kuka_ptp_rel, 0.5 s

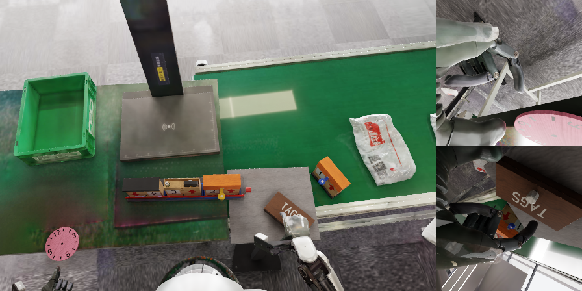R joints 9 -32 15 -127 53 35 28, 287 -281 96, 3 -8 -100, 99 12 2, 89, tips 23 95 127, 21 197 117, 2 108 56, -15 114 66, -36 110 60. L joints 24 19 31 -76 77 9 27, 179 585 10, 98 -17 -6, 0 -33 94, 32, tips 21 -110 125, 23 -153 126, 2 -109 60, -15 -115 69, -37 -114 64. Camera 73 -34 1300, 43 -1 -90, -3 -100 -1

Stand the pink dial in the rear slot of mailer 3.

R: GRIP(90.7)
L: PTP_REL {A1 -4.63, A2 -7.29, A3 4.92, A4 -1.47, A5 -0.87, A6 6.95, A7 -1.05}
L: GRIP(31.1)
